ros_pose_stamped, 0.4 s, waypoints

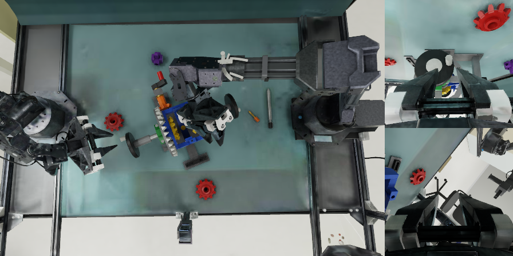R -93 -78 201, -67 -42 -61, -27 -63 73, 35. L -86 218 122, 20 -57 -79, 93 36 -2, 30. Camera -161 -10 797, 16 -2 -99, -2 -100 2
right_pose: {position: {x: -0.0929, y: -0.0784, z: 0.2010}, orientation: {x: 0.856, y: -0.271, z: -0.285, w: 0.336}}
right_gripper: {position: 0.0347}
left_pose: {position: {x: -0.0862, y: 0.2178, z: 0.1217}, orientation: {x: 0.534, y: 0.783, z: -0.191, w: 0.257}}
left_gripper: {position: 0.0299}

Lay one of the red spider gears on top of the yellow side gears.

right_pose: {position: {x: -0.1429, y: -0.0776, z: 0.2010}, orientation: {x: 0.936, y: -0.191, z: -0.195, w: 0.224}}
right_gripper: {position: 0.0345}
left_pose: {position: {x: -0.0840, y: 0.2185, z: 0.1173}, orientation: {x: 0.537, y: 0.782, z: -0.185, w: 0.257}}
left_gripper: {position: 0.0295}
